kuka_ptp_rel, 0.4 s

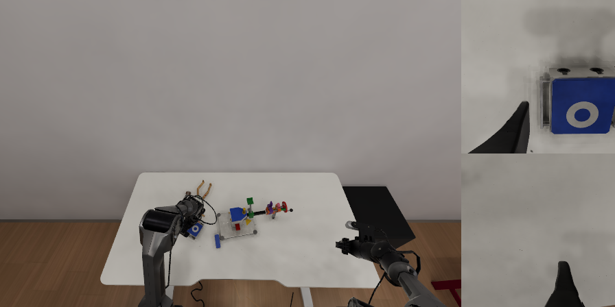R joints -24 68 -21 29 25 -38, 220 -358 184, 41 0 -91, -16 -98 -7, 42. L joints -11 120 -62 24 33 -94, 356 282 64, 9 18 -98, 88 -48 -1, 99. Camera -49 76 1019, 67 2 -75, 1 -100 -2

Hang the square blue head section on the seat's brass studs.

R: GRIP(42.9)
L: PTP_REL {A1 0.99, A2 5.89, A3 -1.16, A4 3.49, A5 -4.03, A6 -3.32}
L: GRIP(99.8)
